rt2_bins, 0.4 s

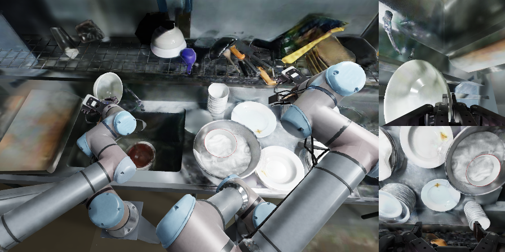R 374 -348 420, 49 1 -87, -3 100 -1, 88. L 430 422 314, 63 66 -40, -72 70 1, 8. Camera -131 -24 1002, 55 4 -83, 6 -100 -1

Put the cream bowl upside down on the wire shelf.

0 128 128 128 128 128 128 0 150 162 166 182 101 153 255
